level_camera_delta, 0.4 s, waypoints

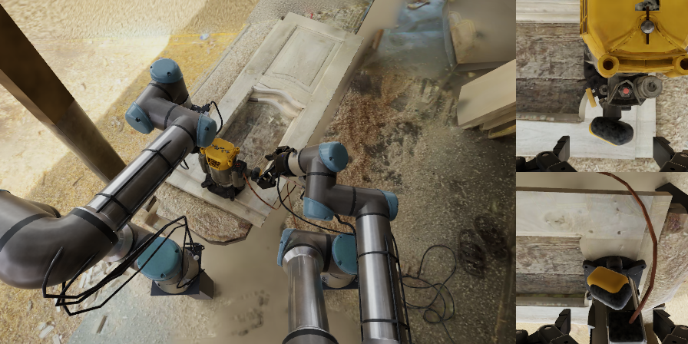R 21 862 454, -58 77 28, -44 0 -90, 87. L -214 865 570, 5 100 -2, -44 0 -90, 88. Camera 1084, 1 89 46, 100 -1 0

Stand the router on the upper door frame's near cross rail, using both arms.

R509469496501500500501 L499472501500500500500
